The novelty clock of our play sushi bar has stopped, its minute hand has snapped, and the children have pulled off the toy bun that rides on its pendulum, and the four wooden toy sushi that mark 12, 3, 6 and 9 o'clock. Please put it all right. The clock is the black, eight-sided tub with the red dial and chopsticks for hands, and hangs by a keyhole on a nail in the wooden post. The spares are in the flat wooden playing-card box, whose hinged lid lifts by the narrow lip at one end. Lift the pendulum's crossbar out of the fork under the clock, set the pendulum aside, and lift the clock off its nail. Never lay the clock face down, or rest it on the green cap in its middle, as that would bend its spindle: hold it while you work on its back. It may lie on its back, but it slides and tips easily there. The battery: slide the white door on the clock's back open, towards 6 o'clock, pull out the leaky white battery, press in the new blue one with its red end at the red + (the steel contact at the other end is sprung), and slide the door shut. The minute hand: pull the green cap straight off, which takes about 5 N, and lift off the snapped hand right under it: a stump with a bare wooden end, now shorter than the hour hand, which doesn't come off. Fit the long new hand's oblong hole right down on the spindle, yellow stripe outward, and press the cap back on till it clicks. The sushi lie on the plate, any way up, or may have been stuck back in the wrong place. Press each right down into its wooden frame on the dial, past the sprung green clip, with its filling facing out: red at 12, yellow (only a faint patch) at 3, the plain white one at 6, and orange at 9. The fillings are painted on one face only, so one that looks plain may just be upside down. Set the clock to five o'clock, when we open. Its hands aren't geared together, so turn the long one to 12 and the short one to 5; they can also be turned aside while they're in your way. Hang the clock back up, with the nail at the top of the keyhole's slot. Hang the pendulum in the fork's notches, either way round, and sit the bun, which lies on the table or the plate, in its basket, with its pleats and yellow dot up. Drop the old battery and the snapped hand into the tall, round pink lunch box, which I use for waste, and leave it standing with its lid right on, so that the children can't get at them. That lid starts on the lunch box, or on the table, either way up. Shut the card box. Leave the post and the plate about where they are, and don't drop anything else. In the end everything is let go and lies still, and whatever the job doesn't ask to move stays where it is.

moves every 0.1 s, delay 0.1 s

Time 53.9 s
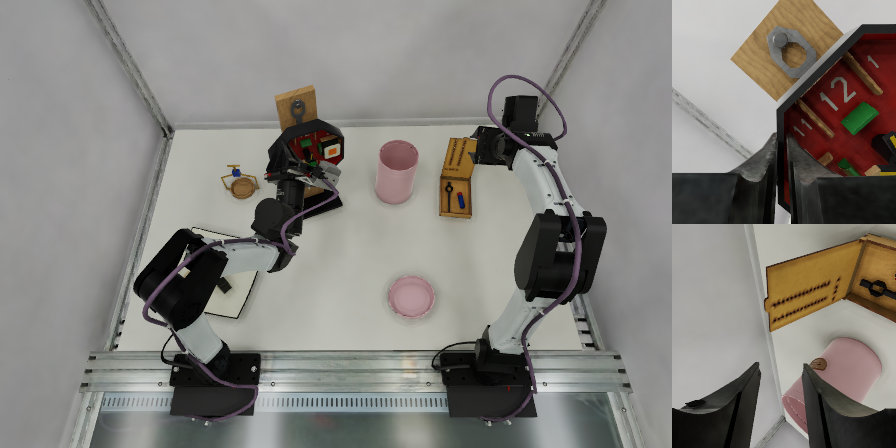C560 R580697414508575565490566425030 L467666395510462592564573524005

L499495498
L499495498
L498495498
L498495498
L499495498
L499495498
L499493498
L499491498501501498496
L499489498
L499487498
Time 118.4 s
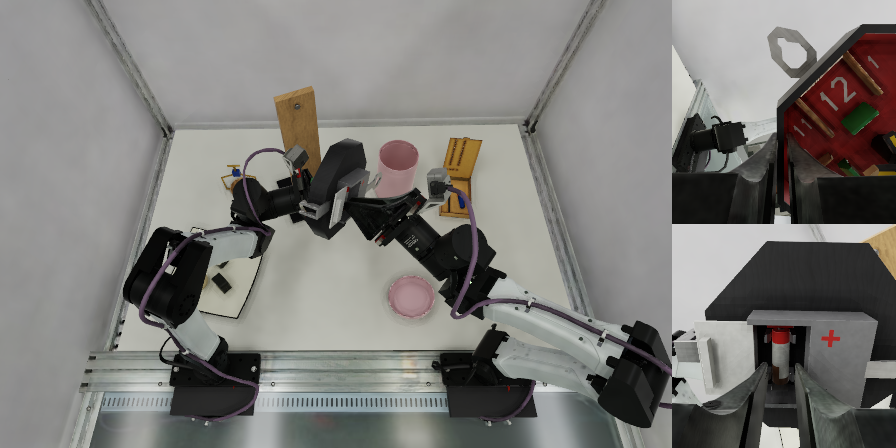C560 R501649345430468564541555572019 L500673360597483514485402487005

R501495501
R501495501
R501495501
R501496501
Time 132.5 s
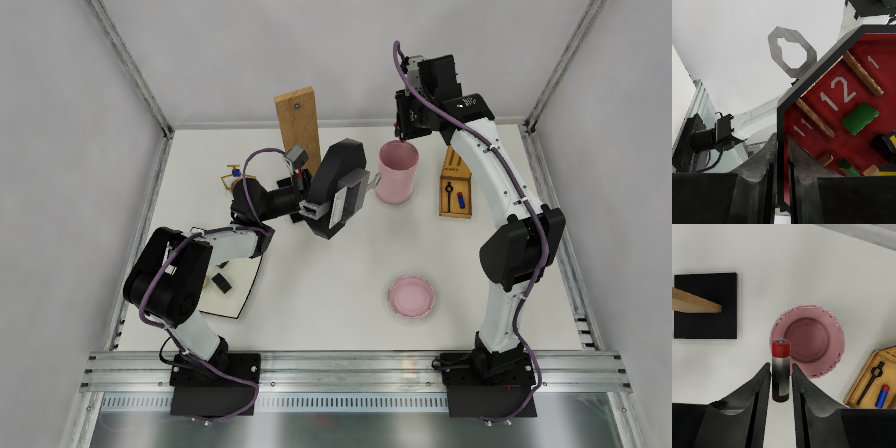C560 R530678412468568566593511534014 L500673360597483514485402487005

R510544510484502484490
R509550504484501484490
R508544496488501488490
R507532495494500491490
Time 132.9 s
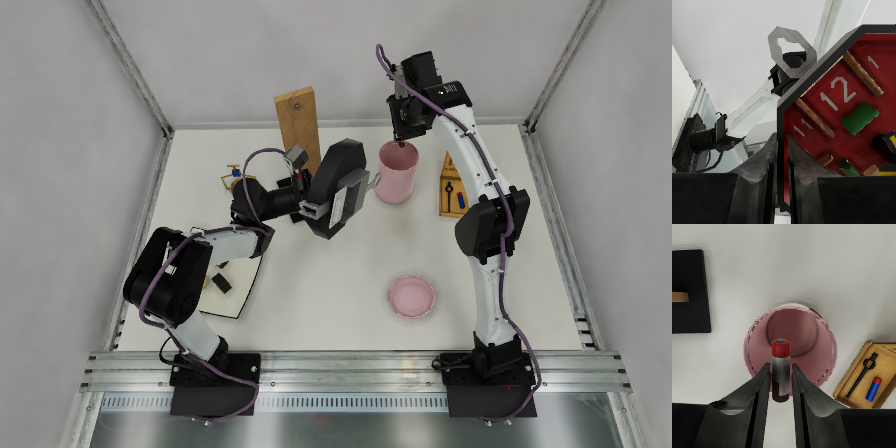C560 R532693418477581554595505531014 L500673360597483514485402487005

R507522496499500494490
R504514500503500496490
R502493505508500498490
R500476509512499499490
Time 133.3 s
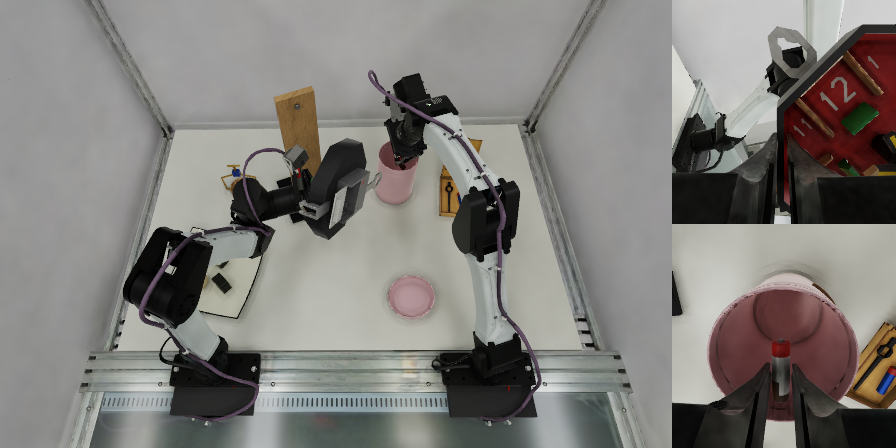C560 R534711414483589542595504530014 L500673360597483514485402487005

R500468509513499500490
R500468507511499499490
R501473504509500499490
R501477504508500498490
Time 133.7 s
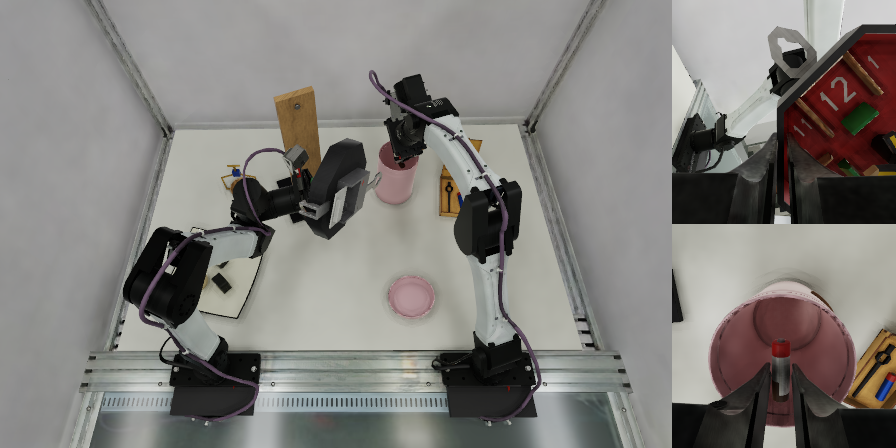C560 R533708415482587546595504531014 L500673360597483514485402487005

R502477504507500498490
R502478503507500498490
R502478503507500498490
R501478503507500499490
R502478503507500498490
R502478503507500499490
R501478503507500498490
R501478503507500498490
R501478503507500498490
R502478503507500499490
R500500500500500500490
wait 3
R499493500502499499490
R499482502506499498490
R500477503507499498490
R501477503507499499490
R501477503507500499490
R501478503507500499490
R501478503507500499490
R501478503507500499490
R501478503507500499490
R502478503507500499490
R501479502506500499490
R501484502505499499490
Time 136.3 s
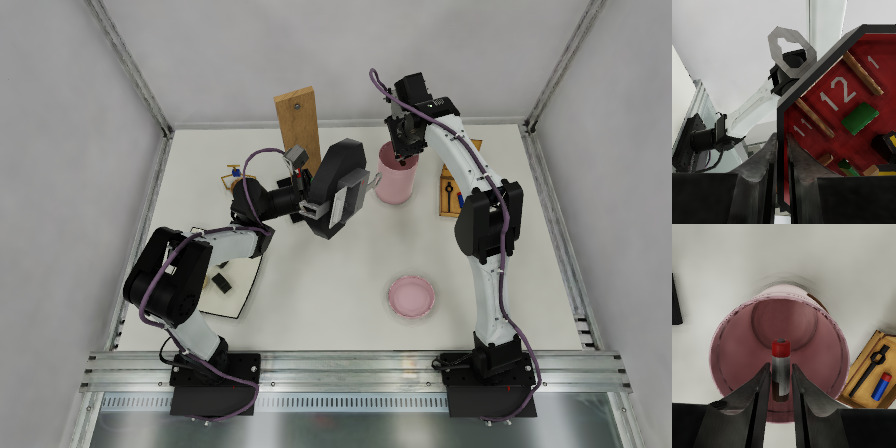C560 R534705416482585549595502530014 L500673360597483514485402487005

R500490501503499499490
R499494501
R499494501
R499494501
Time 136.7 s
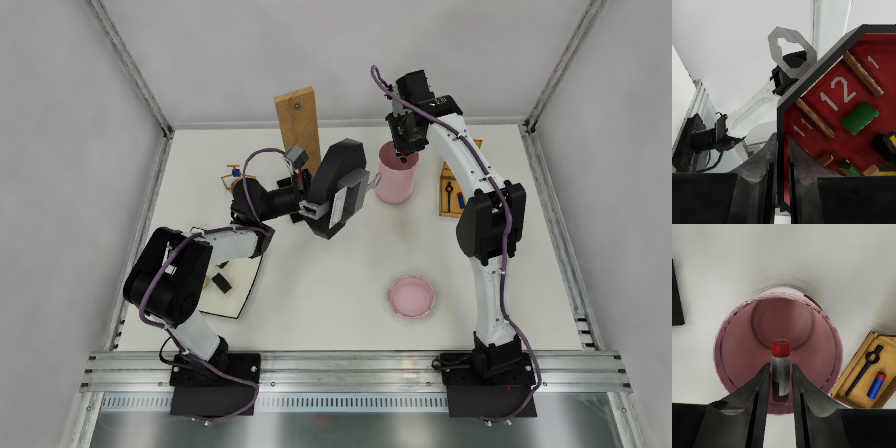C560 R534704416482585550595502531014 L500673360597483514485402487005

R499494501
R499494501
R499495501
R499494501
R499495501
R499494501
R499494501
R499494501502500499514
R499494501502500499514
R499494501502500499513
R499494501
R498494501
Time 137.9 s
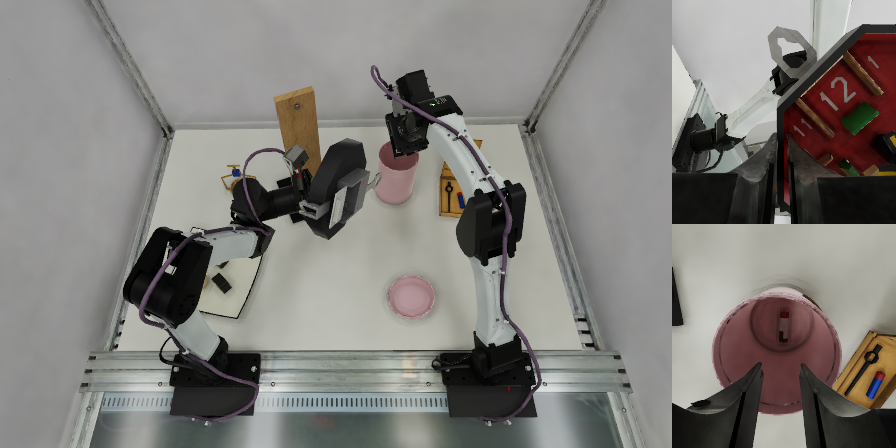C560 R534704416483585550595501530027 L500673360597483514485402487005

R498494501
R498495501
R499495501
R499495501
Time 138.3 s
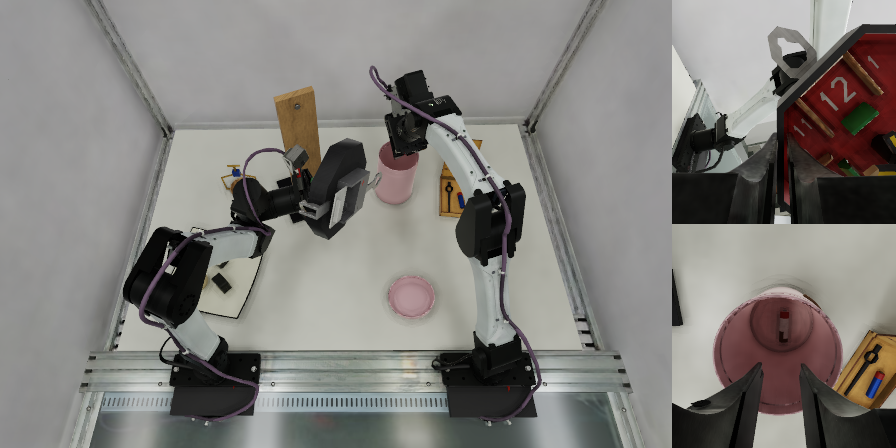C560 R534704416484585550595500530027 L500673360597483514485402487005

R499495501
R499494501
R499494501
R499495501
R499495501
R499495501
R499495501
R499495501
R499495501
R499495501
R500495501
R498491505
R497488508
R498483507
R499493502497499499500
R503509493491499497500
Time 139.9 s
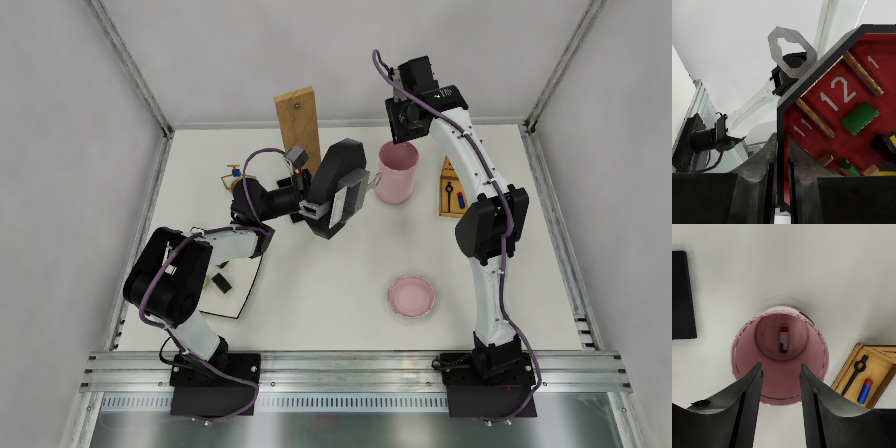C560 R533690420480577560595500531027 L500673360597483514485402487005

R505515487488499496500
R510517482488500496500
R515515481489500497500
R524521477490502497500
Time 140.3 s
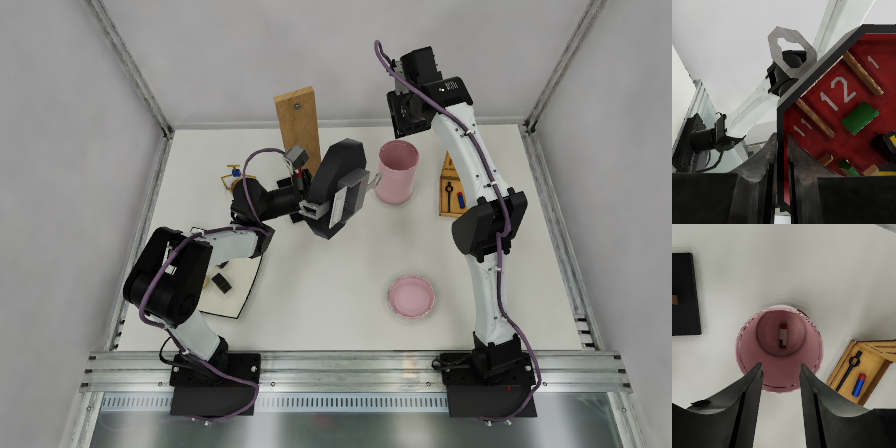C560 R533689418482580557595500531027 L500673360597483514485402487005

R532518474492503498500
R539516472496504500500
R544511480501506502500
R548518483503507502500
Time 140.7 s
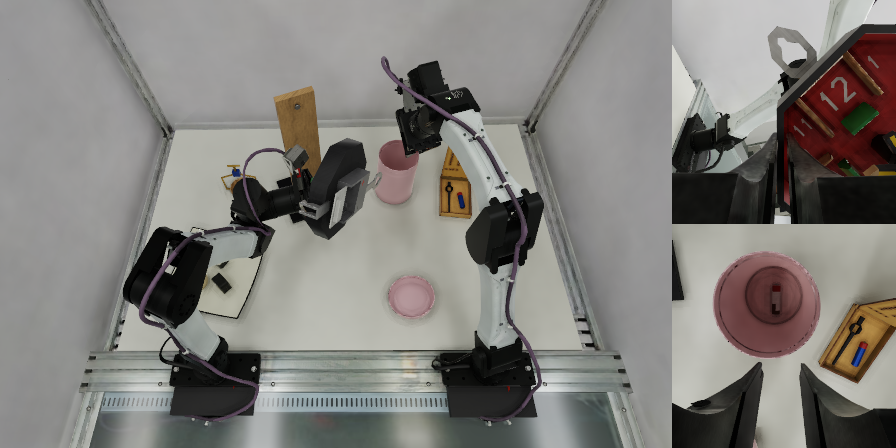C560 R541694407486585550596499529027 L500673360597483514485402487005

R549527484502507502500
R552539484501507502500
R554546484501507502500
R554552487501508503500
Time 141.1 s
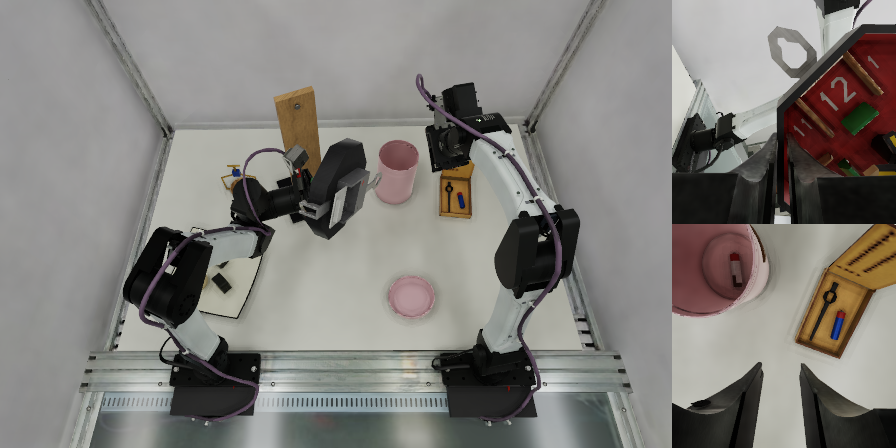C560 R560702398492585552598498519027 L500673360597483514485402487005

R552554490502508503500
R545559500503508503500
R539565507503508503500
R523560519503505503500
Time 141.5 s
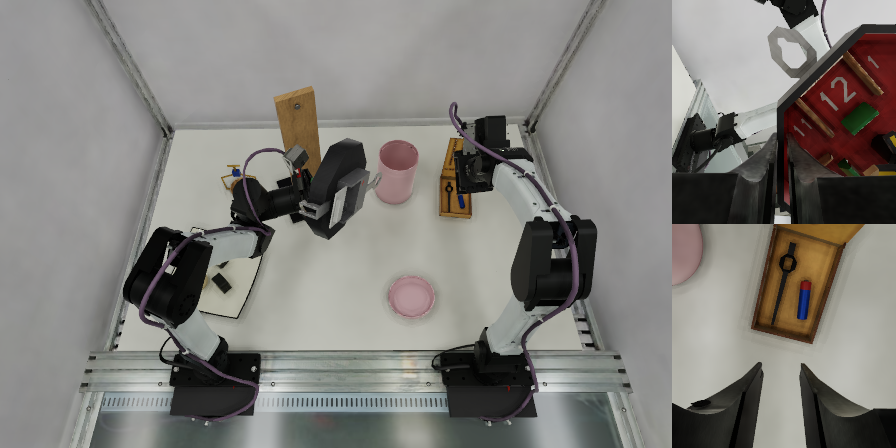C560 R575715393497585553600498509027 L500673360597483514485402487005

R511557527502503503500
R502545523
R500533512498500503500
R499520504498500503500
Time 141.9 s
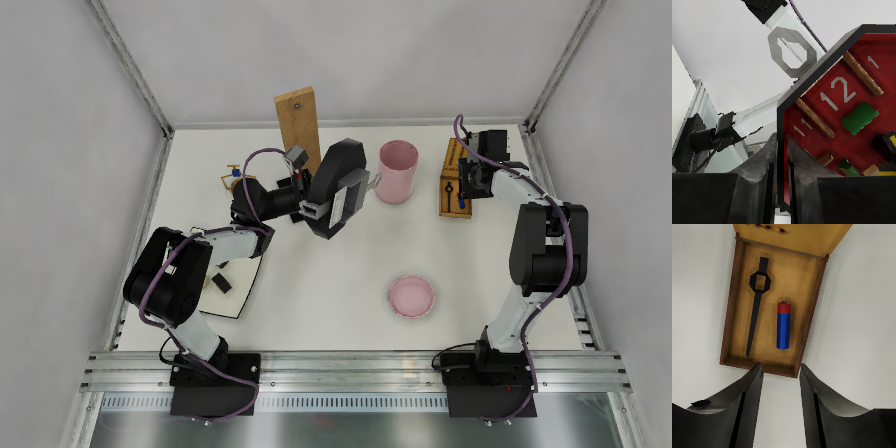C560 R579728399499583556600498505027 L500673360597483514485402487005

R499515501498500503500
R499516499497500503500
R499516498496500503500
R499517497496499503500
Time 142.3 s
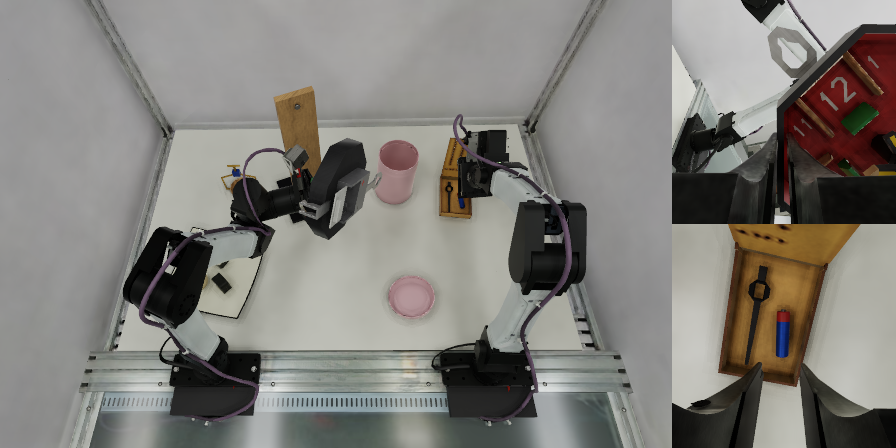C560 R579728401499582557600497505027 L500673360597483514485402487005

R499517497496500503500
R499517497496500503500
R499517496496500503500
R499517496496500503500
R499517496496500503500
R499518496495499503500
R499518495495500503500
R499517495495500503500
R500517495495500503500
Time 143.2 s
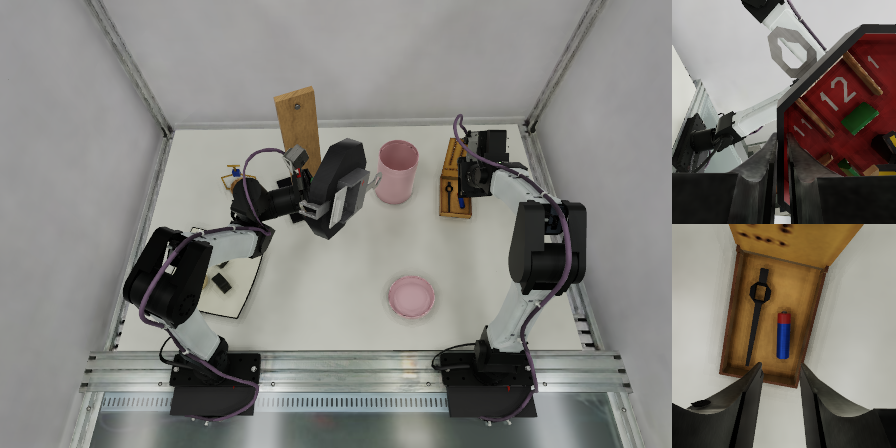C560 R579728401499582558600498505027 L500673360597483514485402487005

R500517495495500502500
R500517495495500502500
R500517495495500502500
R500517495495500502500
R500517495495500502500
R500515496496500502500
R500510496497500502500
R501504497
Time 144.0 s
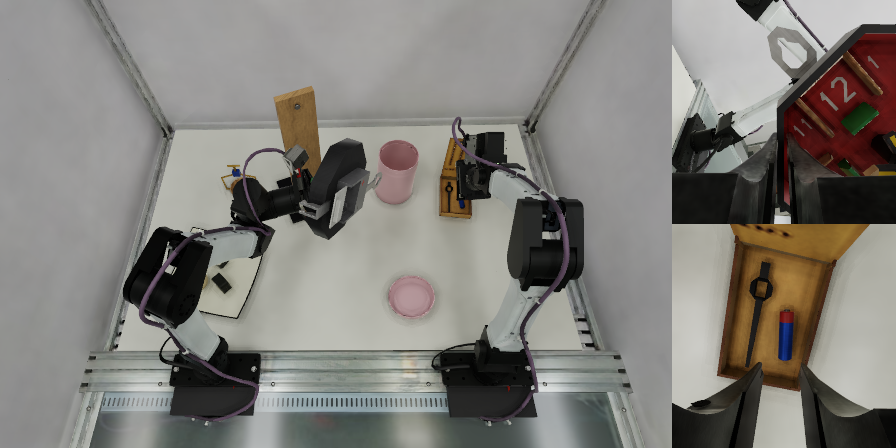C560 R578731400498584555600499506027 L500673360597483514485402487005

R501502498
R502502498
R502502498
R502502498
R502502498
R501502498
R501502498
R501501498
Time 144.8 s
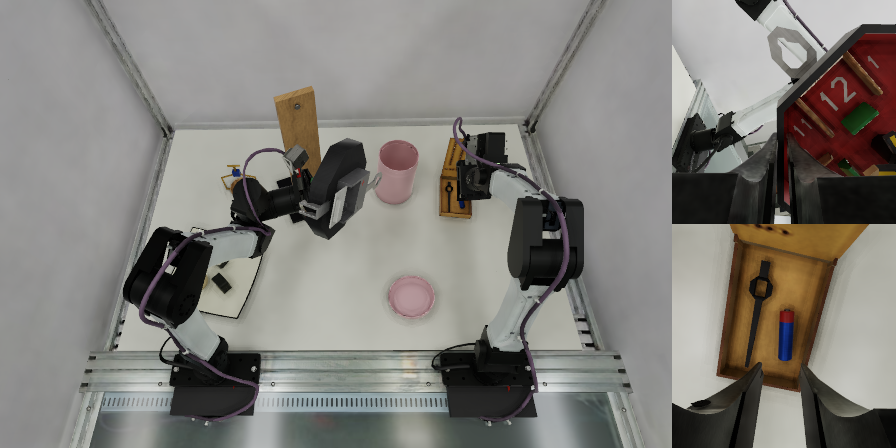C560 R579731400497584555600500505027 L500673360597483514485402487005

R500502498
R500502498
R501511501
R501518504499502500500
R502522506
R501521507
R501515508
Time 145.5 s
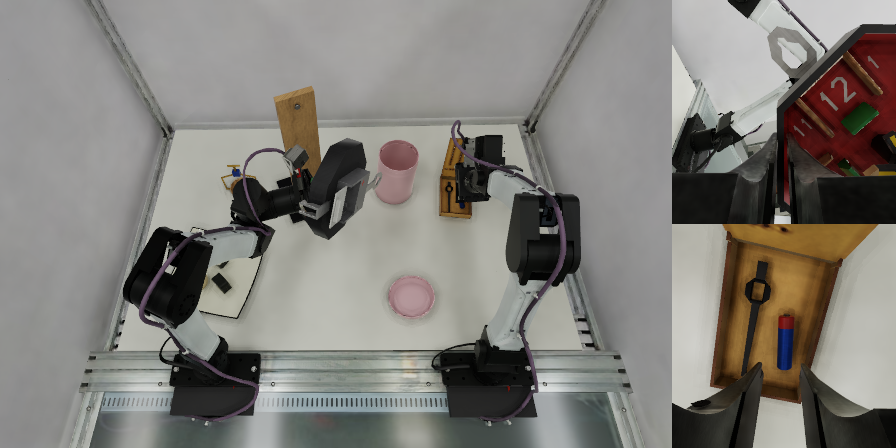C560 R579737401497585553600500505027 L500673360597483514485402487005

R501510508502503500500
R500507508502503500500
R500505508502502500500
R499505508
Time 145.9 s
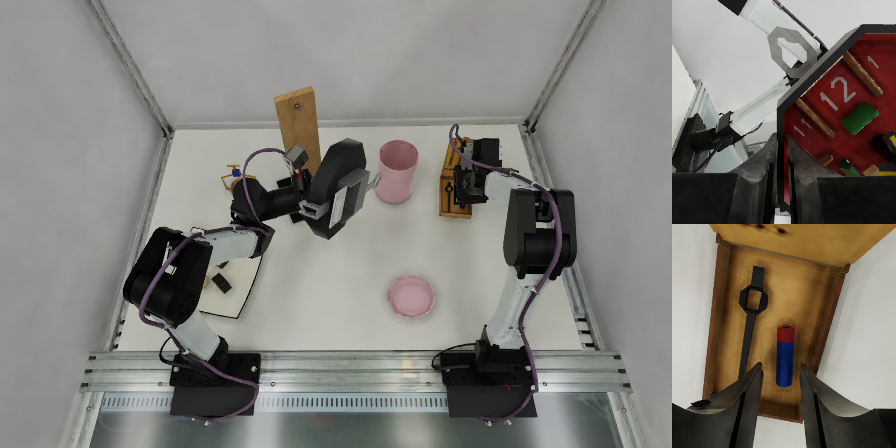C560 R579740403497585553600501505027 L500673360597483514485402487005

R499506508
R498505509
R498502509
R498502507
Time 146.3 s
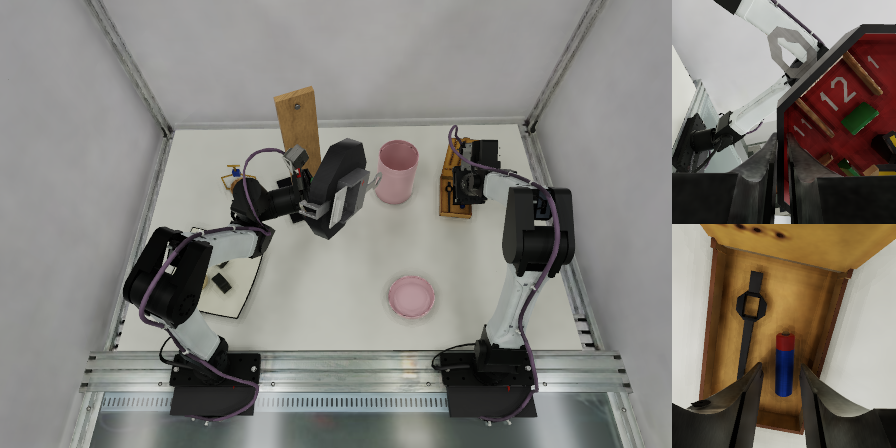C560 R579742404497584554600501504027 L500673360597483514485402487005

R498502505
R499502504
R499502504
R498502504
R498502504
R498502504
R499502504
R498502504
R498502504
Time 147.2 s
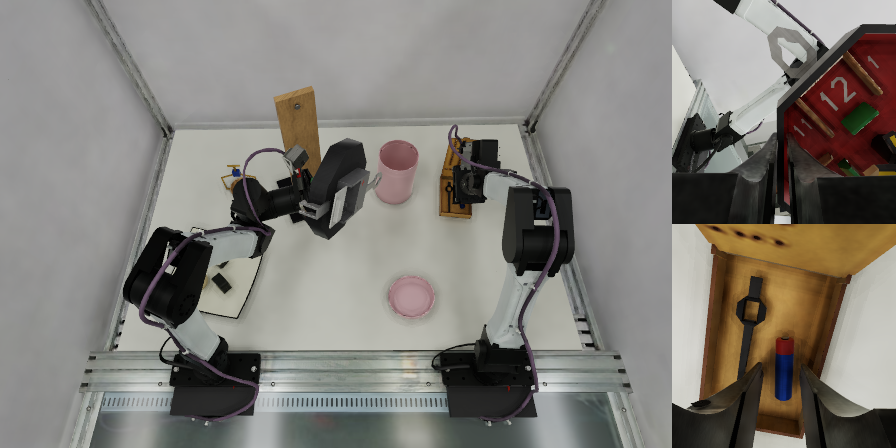C560 R579742405497584554600501504027 L500673360597483514485402487005

R499502503
R499502501
R499502501
R499502501
R500502501
R500502501
R499502501
R499502501
R500502501
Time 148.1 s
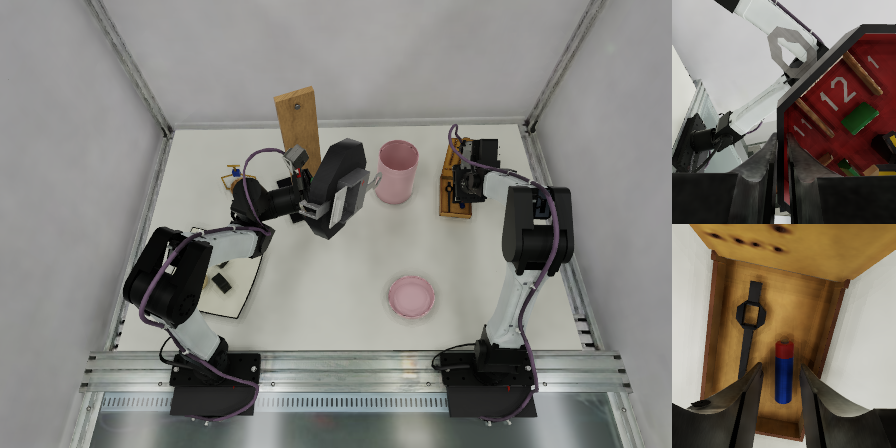C560 R579742405497584555600501504027 L500673360597483514485402487005

R500502500
R500502500
R500502500500500499473
R500502500500500499473
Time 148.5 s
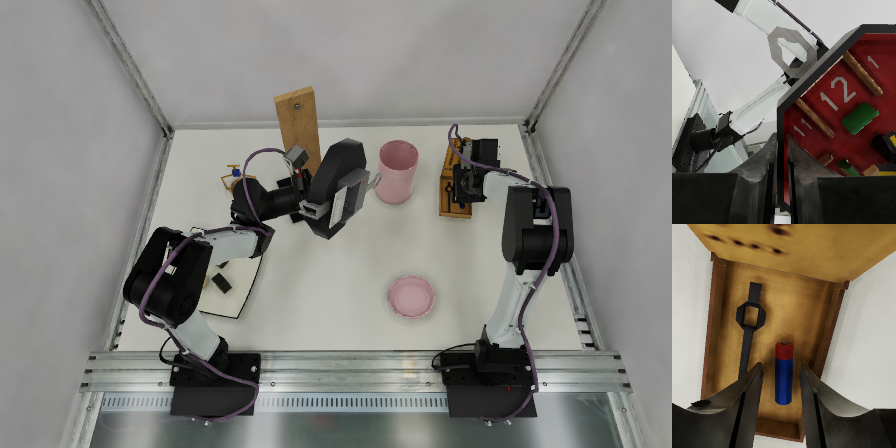C560 R579742405498584555600500503018 L500673360597483514485402487005

R500502499499500499482
R499502498499500500487
R498502499499500500487
R498502499499500500487
R498502499
R498502498
R498502499
R498502498
R498502499
R498502499
R498502498
R498502498
R498502498
R498502498
R498502498
R498502498
R499502498
R499493500501500500490
R499483501503500500490
R499489494501500500490
R498496487499500500490
R498495486
R499494486
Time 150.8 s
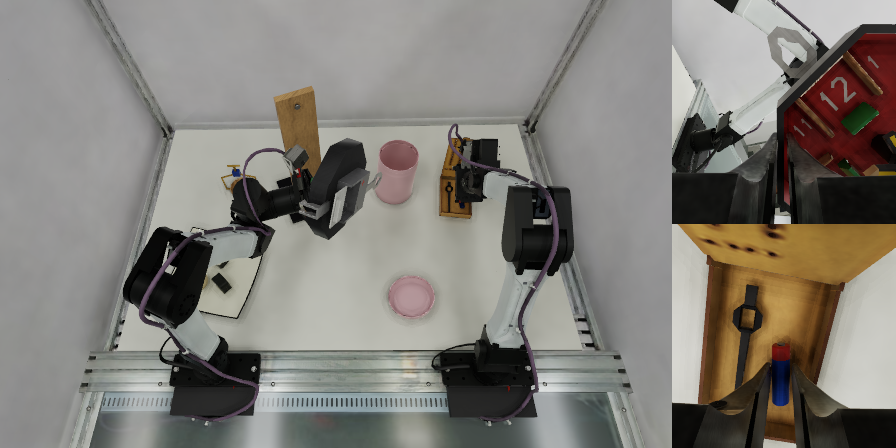C560 R579742405498583556600500502014 L500673360597483514485402487005

R499487483
R499479481
R500471476
R500462476
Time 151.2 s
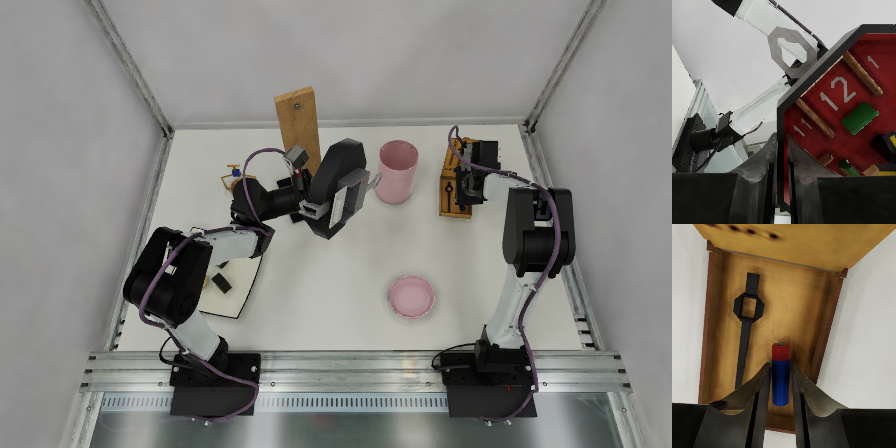C560 R579742403498584554600501502014 L500673360597483514485402487005

R500452477
R499446476
R492440467505497504490
R485437459507495509490
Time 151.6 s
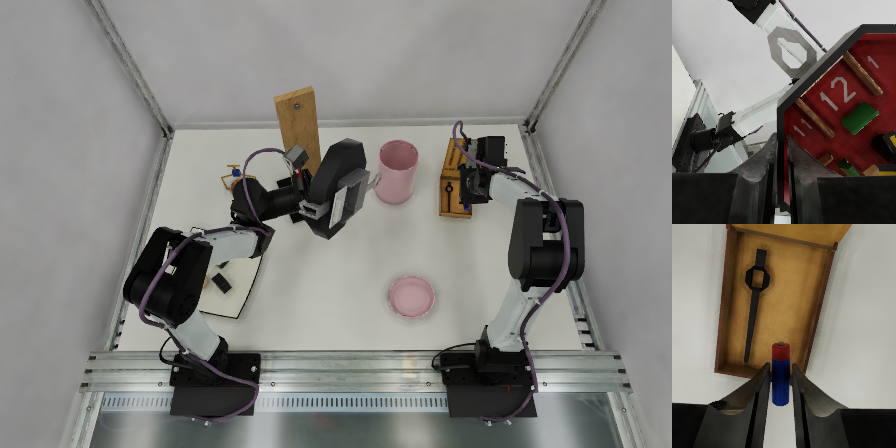C560 R579731398498584554600501502014 L500673360597483514485402487005

R476436452510493514490
R469435452512492517490
R463438453514490520490
R459441454514489522490
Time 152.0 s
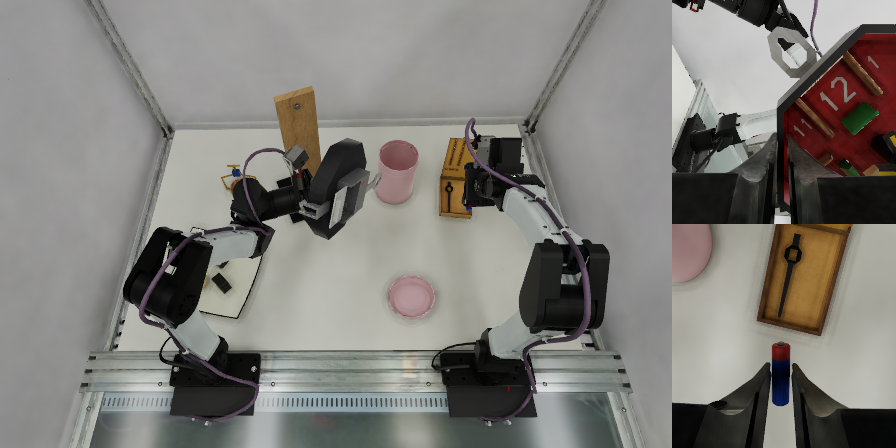C560 R573713386488577562599510507014 L500673360597483514485402487005

R457444453515488524490
R455445453515488525490
R453445453516487526490
R451444454517486526490
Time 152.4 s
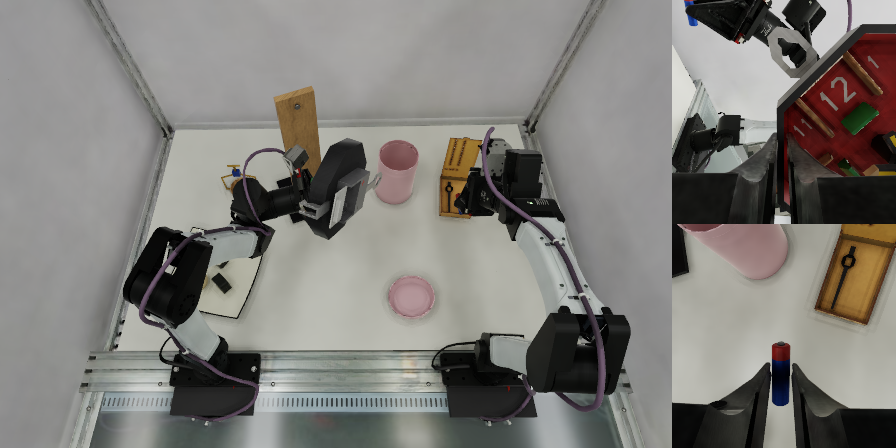C560 R561694372466559573594530519014 L500673360597483514485402487005

R449443455518486527490
R449441456519485527490
R449439457521485528490
R451437458522486528490
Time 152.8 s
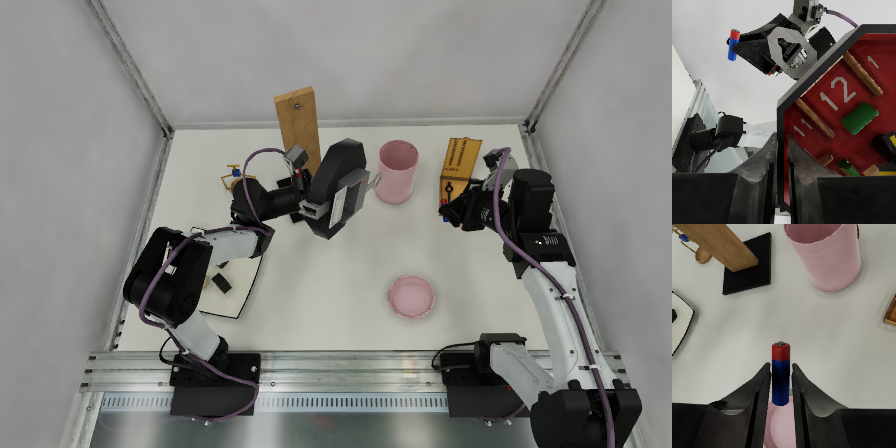C560 R549682361448540576583545533014 L500673360597483514485402487005

R451437459523486528490
R453436459523487529490
R455434462524488530490
R459434465524490531490
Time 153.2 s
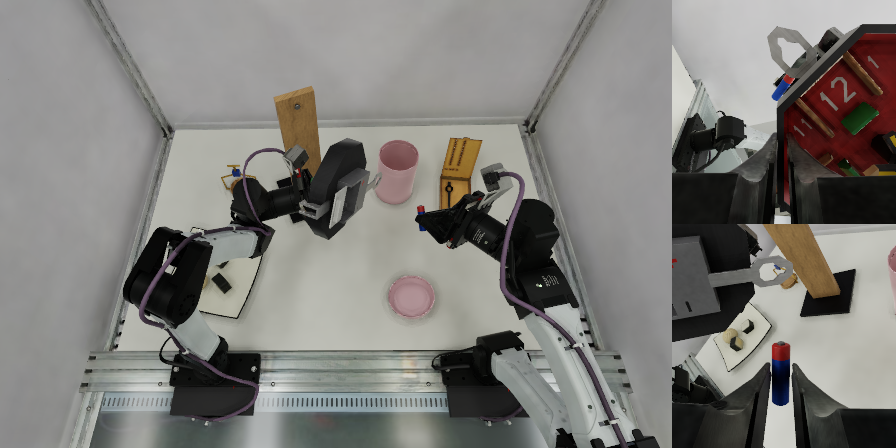C560 R533666347429510570562555555014 L500673360597483514485402487005

R461436476521495527490
R464436484519499524490
R469449501515504518490
R474464517510508513490
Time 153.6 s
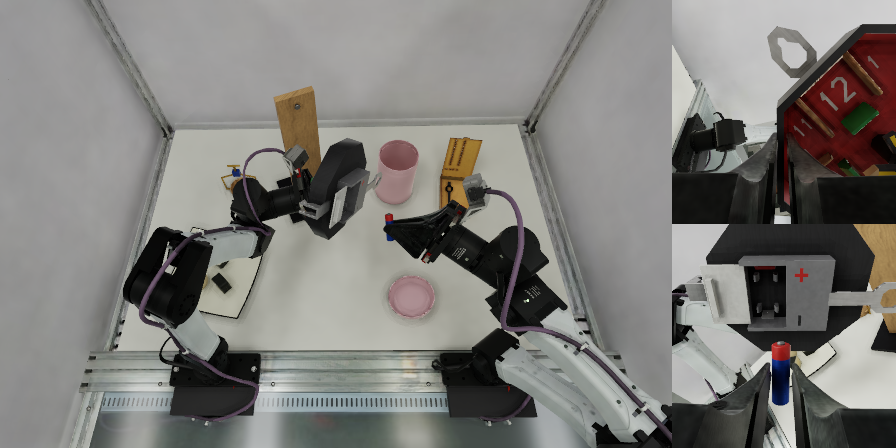C560 R514653336419483556538558572014 L500673360597483514485402487005

R489471520508510509490
R501469514509509508490
R510465503511507509490
R513462497512505509490
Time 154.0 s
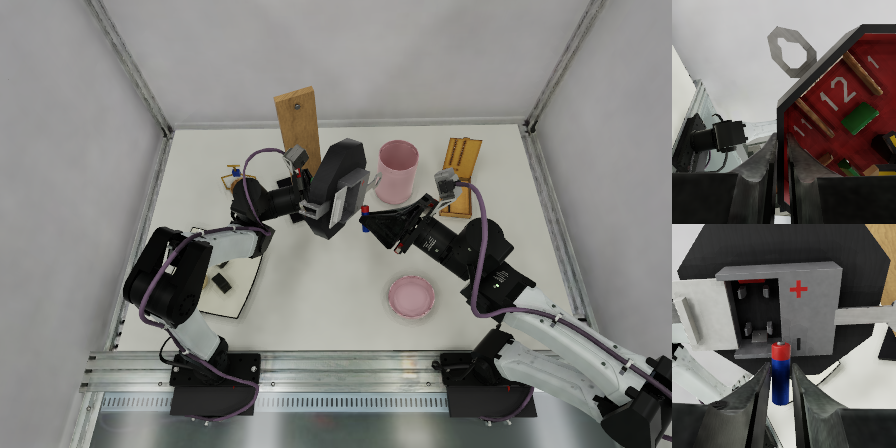C560 R508656342422486562543560568014 L500673360597483514485402487005

R511465496511503508490
R510470496510503506490
R509472496509502505490
R509473496509502505490
